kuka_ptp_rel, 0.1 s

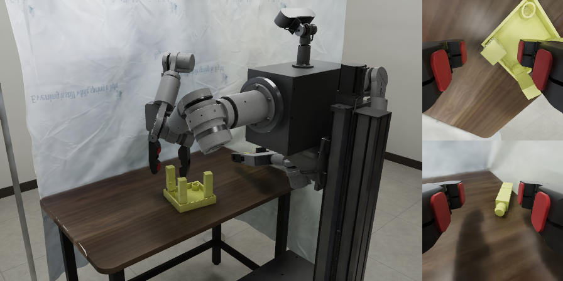R joints 74 -114 -118 -72 67 -52 -78, 465 -233 64, 89 -35 -31, -37 -93 -2, 106. L joints -144 -106 127 -84 -29 132 0, 455 220 116, 2 0 -100, -84 -54 -1, 106. Camera -774 1028 784, 72 -60 -34, -64 -77 0

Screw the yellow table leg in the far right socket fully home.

R: GRIP(105.8)
L: PTP_REL {A1 0.02, A2 -0.56, A3 -1.37, A4 0.24, A5 1.53, A6 0.17, A7 -15.15}
